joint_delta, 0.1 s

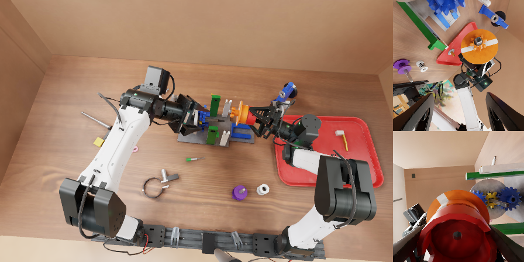R joints -3 110 45 62 -70 93, 408 -113 182, 39 92 -1, -9 3 -100, 63. L joints -12 96 86 -55 51 -73, 345 52 251, 12 -82 -56, 72 -32 62, 59. Camera 36 57 868, 40 1 -92, 7 -100 2

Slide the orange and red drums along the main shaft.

R467596547461422427485 L508471441539483579501
